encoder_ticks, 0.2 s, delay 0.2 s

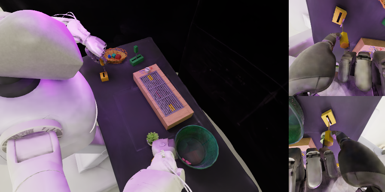R joints 163 -54 -106 114 -111 -26 20, 338 -317 155, 9 -7 -99, -68 -73 -2, 19, tips -46 -81 197, -43 -108 195, -26 -77 97, -6 -79 92, 12 -86 83. L joints 122 -108 -41 128 -140 13 30, 298 304 160, 10 7 -99, 82 -58 4, 18, tips -45 83 193, -43 112 194, -27 81 94, -5 83 90, 13 89 80. Camera 208 -429 891, 24 47 -85, 89 -46 0
3902,1436,843,3346,783,1752,2276,19,-46,-81,197,-43,-108,195,-26,-77,97,-6,-79,92,12,-86,83,3432,814,1578,3502,459,2194,2391,18,-45,83,193,-43,112,194,-27,81,94,-5,83,90,13,89,80

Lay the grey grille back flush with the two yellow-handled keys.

3892,1457,838,3345,794,1733,2269,0,-46,-81,197,-43,-107,195,-26,-77,97,-6,-79,92,12,-86,83,3356,786,1631,3509,448,2159,2400,0,-45,83,193,-43,111,193,-27,81,94,-5,83,90,13,89,80
